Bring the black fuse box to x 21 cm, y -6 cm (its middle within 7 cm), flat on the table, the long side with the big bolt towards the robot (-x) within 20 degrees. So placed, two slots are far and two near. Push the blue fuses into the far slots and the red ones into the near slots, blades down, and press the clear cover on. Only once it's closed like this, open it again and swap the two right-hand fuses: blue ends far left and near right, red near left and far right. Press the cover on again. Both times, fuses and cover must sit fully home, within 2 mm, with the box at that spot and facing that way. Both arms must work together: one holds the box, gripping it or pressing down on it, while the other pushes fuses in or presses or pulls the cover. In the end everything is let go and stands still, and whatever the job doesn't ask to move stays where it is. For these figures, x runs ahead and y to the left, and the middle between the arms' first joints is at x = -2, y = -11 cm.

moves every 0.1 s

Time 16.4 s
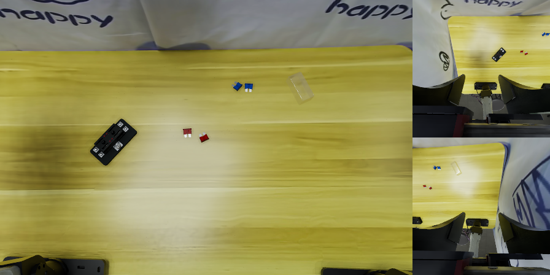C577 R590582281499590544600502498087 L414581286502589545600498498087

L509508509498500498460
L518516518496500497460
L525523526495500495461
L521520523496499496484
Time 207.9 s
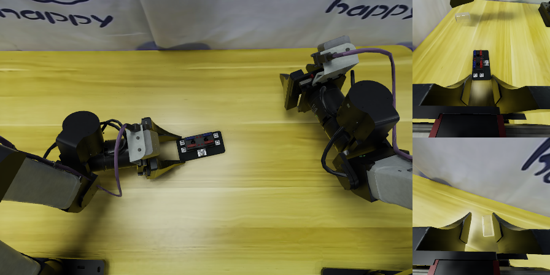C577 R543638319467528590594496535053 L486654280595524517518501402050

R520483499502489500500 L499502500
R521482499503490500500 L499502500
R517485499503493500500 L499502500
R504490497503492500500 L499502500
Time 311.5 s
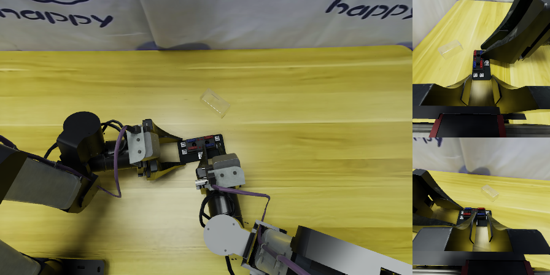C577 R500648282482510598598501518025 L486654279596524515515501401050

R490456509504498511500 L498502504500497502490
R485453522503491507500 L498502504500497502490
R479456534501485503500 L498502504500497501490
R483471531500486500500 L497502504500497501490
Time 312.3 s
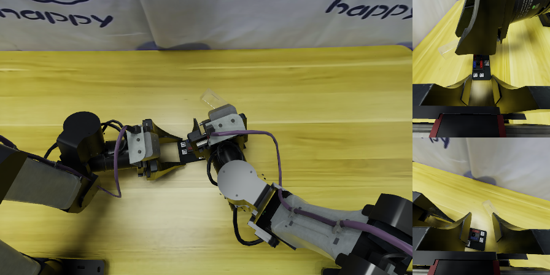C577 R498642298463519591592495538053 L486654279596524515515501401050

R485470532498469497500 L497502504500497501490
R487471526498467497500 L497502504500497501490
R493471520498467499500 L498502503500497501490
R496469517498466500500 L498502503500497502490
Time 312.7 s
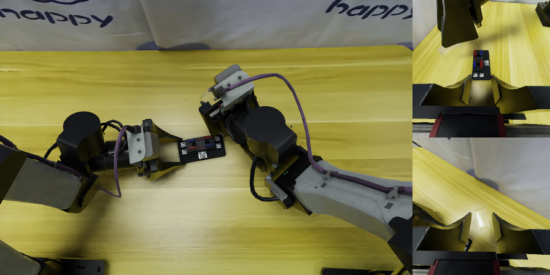C577 R501642308445530578580494559053 L486654279596524515515501401050

R494474510498472502500 L497502504500497502490
R491478504499477503500 L498502504500497501490
R487483499500483503500 L497502504500497501490
R486486499502488503500 L498502504500497501490
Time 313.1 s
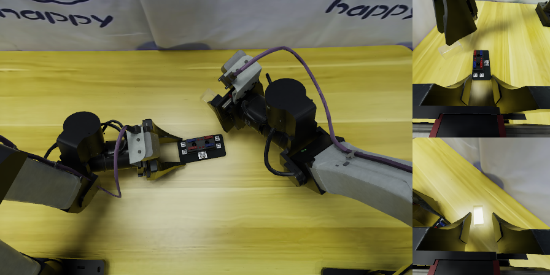C577 R503644308433537564569498573053 L486654279596524515515501401050

R488486503503492503500 L498502504500497502490
R490487506504495504500 L498502504500497502490
R491489508503496503500 L498502504500497501490
R491487509504497504500 L497502504500497501490
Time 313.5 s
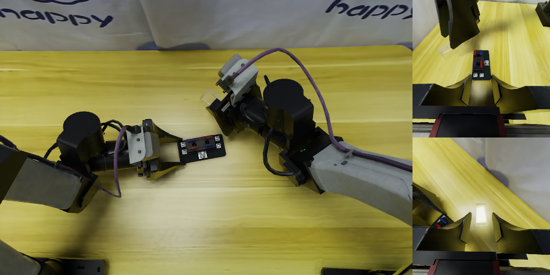C577 R502646306431540561566499575053 L486654279596524515515501401050

R492486509504497504500 L498502504500497501490
R491486510504497504500 L498502503500497502490
R492488510504498504500 L498502503500497502490
R492489510504498503500 L498502504500497501490
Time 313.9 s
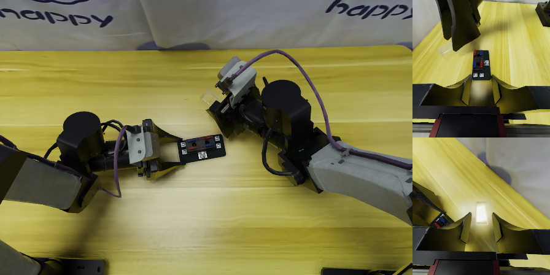C577 R503649306432541560566500575053 L486654279596524515515501401050

R492486511505498504500 L497502504500497501490
R491482511505498504500 L497502504500497501490
R491480511506498505500 L498502503500497502490
R491480512506498505500 L498502503500497501490
R491479512506498505500 L498502504500497501490
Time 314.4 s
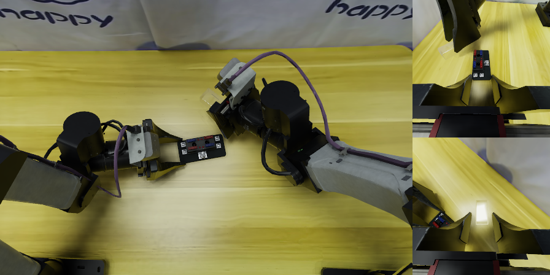C577 R503650306432542560566500575053 L486654279596524515515501401050

R491479512506498505500 L497502504500497501490
R492481510505498504500 L497502503500497502490
R495486507504498503500 L498503503500497502490
R498490505503499502500 L498502503500497501490
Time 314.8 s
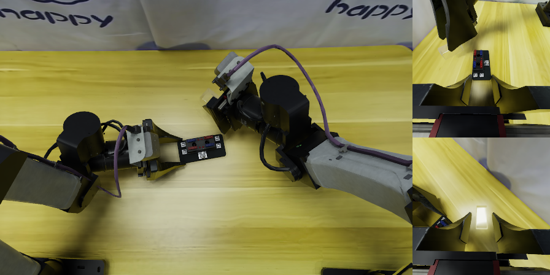C577 R501647308430539559564500576053 L486654279596524515515501401050

R499493504503500502500 L498502504500497501490
R499494503 L497502504500497501490
R499495502 L498502503500497502490
R500498501 L498502503500497502490
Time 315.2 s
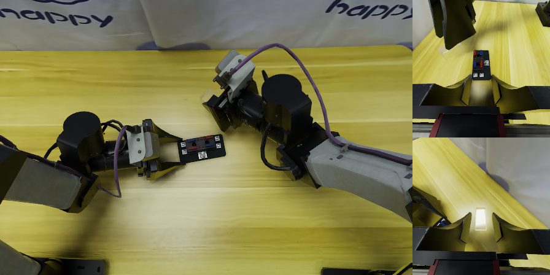C577 R500645309429536560564499577053 L486654279596524515515501401050

L498502504500497501490
L497502504500497501490
L497502504500497501490
L498502503500497502490
R501505499498500499500 L498502504500497502490
R502510498 L498502503500497501490
R502513498497500498500 L497502504500497501490
R502515497497500498500 L497502504500497501490
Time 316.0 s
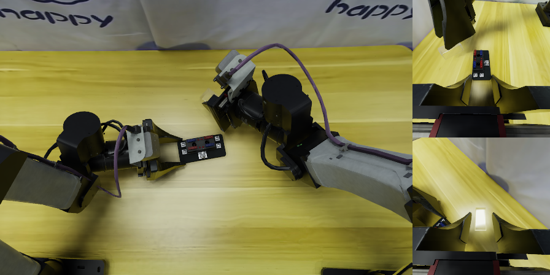C577 R500645309429536560564499576053 L486654279596524515515501401050

R502517497496500497500 L498502503500497502490
R502517496496500497500 L498502503500497502490
R502515497496500498500 L498502504500497501490
R502514497497500498500 L497502504500497501490
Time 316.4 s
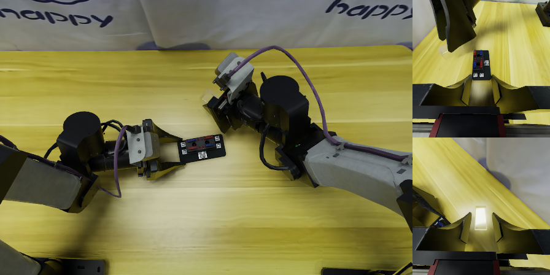C577 R501648308429538560564500576053 L486654279596524515515501401050

R502514497497500498500 L497502504500497501490
R502512497497500498500 L498502503500497502490
R501510497 L498502503500497501490
R501508498 L498502504500497501490
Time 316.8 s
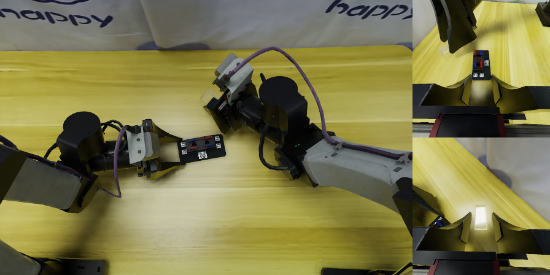C577 R501649308430539559564500576053 L486654279596524515515501401050

R501508498 L497502504500497501490
R501508498 L498502503500497502490
R501508498 L498502503500497502490
R501508498 L498502504500497501490
R501506498 L497502504500497501490
R501503499 L497502504500497501490
